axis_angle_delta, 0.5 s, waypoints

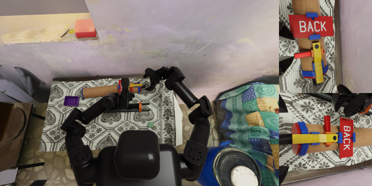R 543 -60 88, -4 64 -77, 100 5 0, 94. L 462 55 120, 50 -7 -86, -9 -100 3, 33. Camera 72 -13 1153, 35 -1 -94, -4 -100 -1

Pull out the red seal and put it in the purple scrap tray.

right position: 0.0 0.0 0.1; rotation: -0.37 -0.63 -0.69 0.4
left position: 1.1 -2.1 0.6; rotation: 0.18 -0.03 0.98 8.8; gripper: 3.2
